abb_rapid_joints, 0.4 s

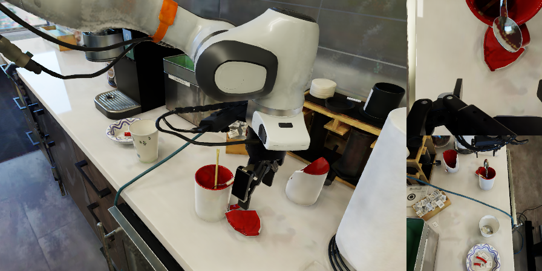R joints -14 28 -18 -90 9 116 45, 587 -333 121, -5 1 -100, 98 17 -5, 89. Camera 246 -576 533, 53 64 -55, 78 -63 1
MoveAbsJ [-14.4,27.8,-18.2,-90.0,8.6,115.6,44.9], vmax, fine, tool0;
g_MoveTo 88.7;

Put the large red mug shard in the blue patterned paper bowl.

MoveAbsJ [-22.4,40.2,-12.1,-79.1,19.3,109.2,35.5], vmax, fine, tool0;
g_MoveTo 88.8;
